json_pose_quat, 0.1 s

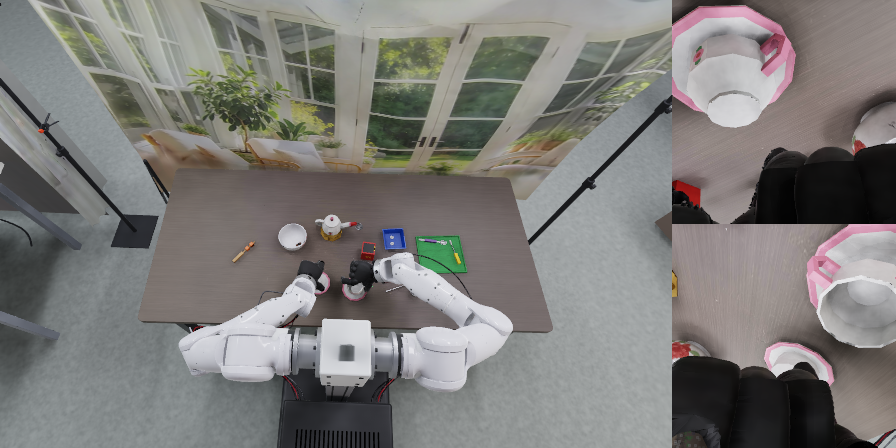R 361 -58 77, -15 7 -99, -37 -93 -1, 74, tips -18 -96 203, -9 -193 200, -3 -123 118, 10 -123 107, 24 -121 99. L 361 109 64, 4 -20 -98, 98 18 0, 75, tips -51 95 200, -42 187 201, -28 122 116, -12 121 111, 6 120 103. Camera -155 36 1408, 49 -1 -87, 2 -100 2
{"right": {"position": [0.361, -0.058, 0.077], "rotation": [0.020, -0.978, 0.190, 0.082], "gripper": 0.074, "thumb": [-0.018, -0.096, 0.203], "index": [-0.009, -0.193, 0.200], "middle": [-0.003, -0.123, 0.118], "ring": [0.010, -0.123, 0.107], "little": [0.024, -0.121, 0.099]}, "left": {"position": [0.361, 0.109, 0.064], "rotation": [0.081, 0.638, 0.763, -0.067], "gripper": 0.075, "thumb": [-0.051, 0.095, 0.200], "index": [-0.042, 0.187, 0.201], "middle": [-0.028, 0.122, 0.116], "ring": [-0.012, 0.121, 0.111], "little": [0.006, 0.120, 0.103]}}

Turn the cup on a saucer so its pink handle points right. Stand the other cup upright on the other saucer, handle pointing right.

{"right": {"position": [0.358, -0.058, 0.069], "rotation": [0.018, -0.980, 0.177, 0.086], "gripper": 0.076, "index": [-0.008, -0.193, 0.200]}, "left": {"position": [0.360, 0.110, 0.062], "rotation": [0.079, 0.638, 0.763, -0.067], "gripper": 0.076, "thumb": [-0.050, 0.095, 0.200], "index": [-0.041, 0.187, 0.201]}}
